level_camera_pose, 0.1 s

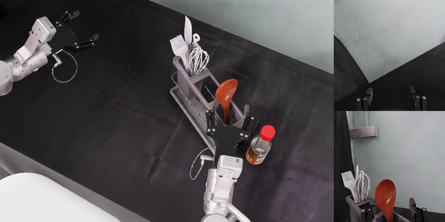R 139 810 408, 16 -25 95, 99 2 -16, 63. L -214 861 674, 69 14 71, 64 33 -69, 71. Camera 1003, 0 89 45, 100 0 0
R535703352516475595599502484063 L447715418569514571564533431071

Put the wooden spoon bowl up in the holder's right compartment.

R533704344516475595599501484069
